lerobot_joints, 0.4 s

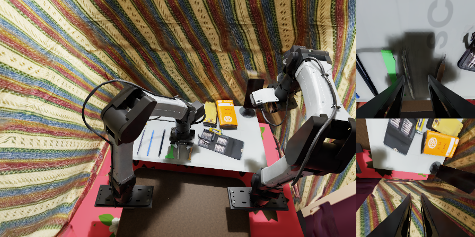R joints -11 80 85 -82 0 -109, 260 -303 223, 20 -5 -98, 97 14 19, 21. L joints -45 105 62 -48 0 -38, 218 34 15, 0 1 -100, -12 -99 -1, 46. Camera -229 43 746, 64 1 -77, 2 -100 0
{"right_j1.pos": -11.1, "right_j2.pos": 80.1, "right_j3.pos": 84.6, "right_j4.pos": -82.5, "right_j5.pos": 0.5, "right_j6.pos": -109.0, "right_grip.pos": 21, "left_j1.pos": -44.6, "left_j2.pos": 104.8, "left_j3.pos": 62.4, "left_j4.pos": -48.1, "left_j5.pos": -0.2, "left_j6.pos": -37.8, "left_grip.pos": 47}

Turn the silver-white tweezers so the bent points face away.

{"right_j1.pos": -11.1, "right_j2.pos": 80.1, "right_j3.pos": 84.6, "right_j4.pos": -82.5, "right_j5.pos": 0.5, "right_j6.pos": -109.0, "right_grip.pos": 21, "left_j1.pos": -44.6, "left_j2.pos": 104.8, "left_j3.pos": 62.4, "left_j4.pos": -48.1, "left_j5.pos": -0.2, "left_j6.pos": -37.8, "left_grip.pos": 37}
